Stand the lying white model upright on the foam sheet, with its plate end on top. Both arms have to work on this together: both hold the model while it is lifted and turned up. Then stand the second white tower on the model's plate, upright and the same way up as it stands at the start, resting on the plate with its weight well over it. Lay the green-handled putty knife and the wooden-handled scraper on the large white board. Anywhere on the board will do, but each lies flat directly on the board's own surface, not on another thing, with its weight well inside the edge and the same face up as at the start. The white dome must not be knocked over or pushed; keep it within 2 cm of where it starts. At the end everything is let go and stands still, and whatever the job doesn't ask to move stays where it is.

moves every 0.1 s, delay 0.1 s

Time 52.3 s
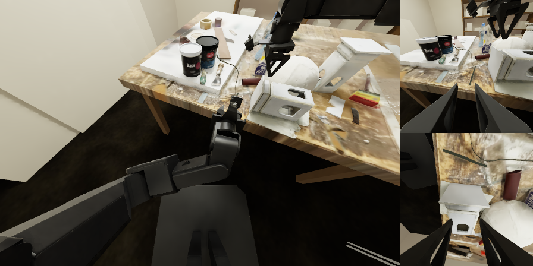C559 R569565359515598489524507597051e600493304 L528578327523516596597504476032e451598273

B505480487
B505480487
B505480487
B505480487
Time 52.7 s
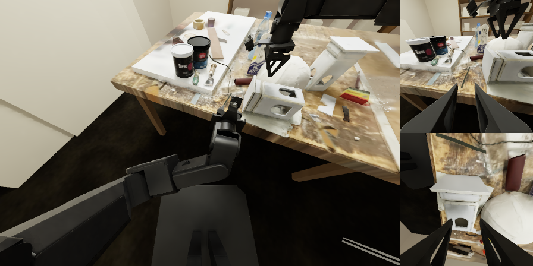C560 R569564355515598489524507597051e600492300 L528577323523517596597504476032e451597270

B505480487
B506480487
B506480487
B506480487
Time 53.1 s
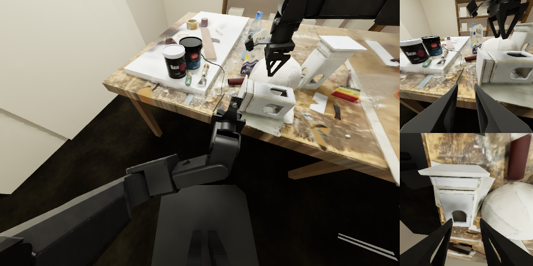C559 R566564357515598489524507597051e597493303 L525578326523517596597504476032e448597272

B506481486
B505481486
B505481486
B504485490
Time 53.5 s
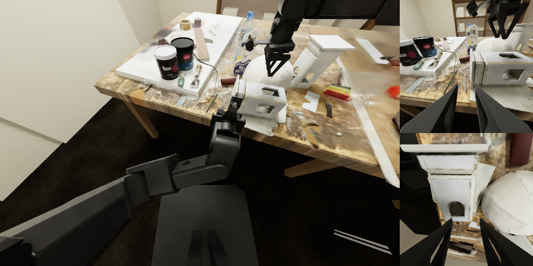C560 R566559357515598490521507597051e599487304 L526572325520517596598504479032e451592269

B503489494
B502494498
hold
hold
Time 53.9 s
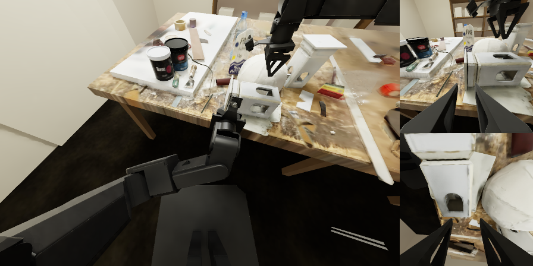C560 R567563354515598489524507597051e597492299 L526577323524517596597504475032e448596270

hold
R501509499 L501502510500499499500
R501519498501499500500 L503504519
R504529497 L503504526
R503535492498498499500e500512504 L503499528
